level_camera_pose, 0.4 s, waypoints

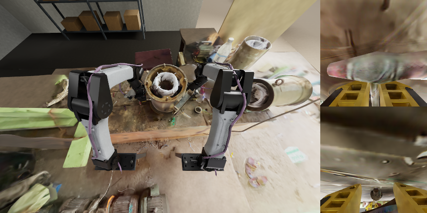R 158 561 363, -53 84 -12, 19 -3 -98, 41. L -119 550 328, 21 97 -12, -9 14 99, 11. Camera 575, -1 90 44, 100 2 0
R539640341447584488519497402041 L470637332521597488491514599011

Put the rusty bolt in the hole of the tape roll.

R536640340448585488520498402040 L474637333522597489489514598000
